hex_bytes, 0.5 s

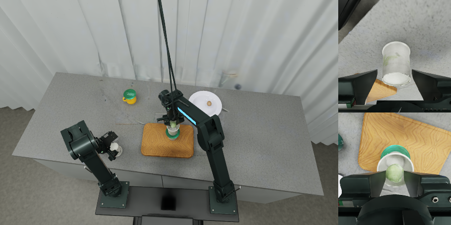R 23 981 493, 1 100 -3, -98 0 -22, 32. L -321 1103 399, 34 88 32, -70 1 71, 70. Camera 1169, 0 87 50, 100 0 0

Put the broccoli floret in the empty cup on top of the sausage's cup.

7FE7FD8B87FD7F97FCB3681F8048337F97FE804342
